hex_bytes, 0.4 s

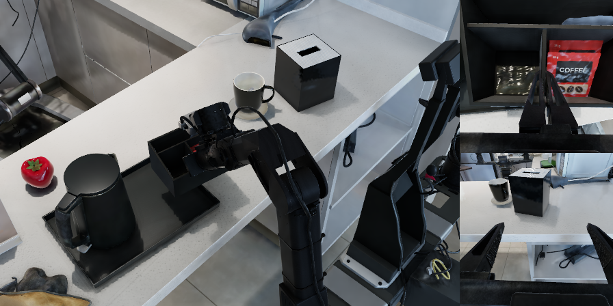R 507 796 1002, -73 5 68, 68 5 73, 101. L -76 837 810, -40 71 58, 82 0 57, 5. Camera 972, 0 71 70, 100 0 0

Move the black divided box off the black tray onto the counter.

800800800800800800000705A997878D980671CFFF
